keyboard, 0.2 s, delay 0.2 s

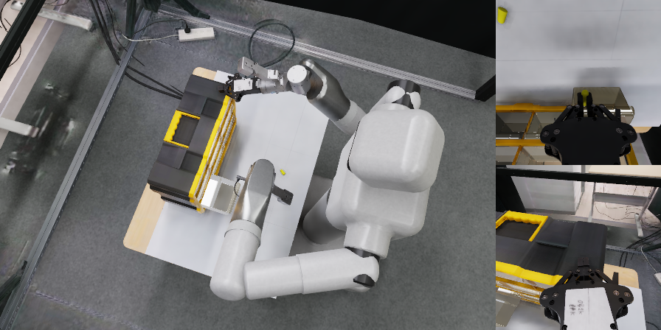R -88 1113 584, -95 31 5, 5 -1 100, 0. L 0 1322 291, -11 99 5, -31 2 -95, 5. Camera 1438, 0 96 28, 100 0 0

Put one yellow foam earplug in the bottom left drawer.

R> d1 L> a29 f1 s1 j1 x1
